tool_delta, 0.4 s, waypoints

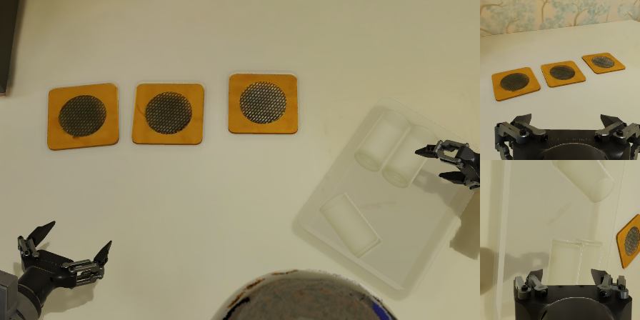R 359 1040 453, -46 80 39, -72 -59 36, 74. L -262 971 299, 29 57 77, 94 -3 -33, 103. Camera 1128, 0 91 40, 100 0 0

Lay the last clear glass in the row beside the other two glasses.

R600515488492496442524
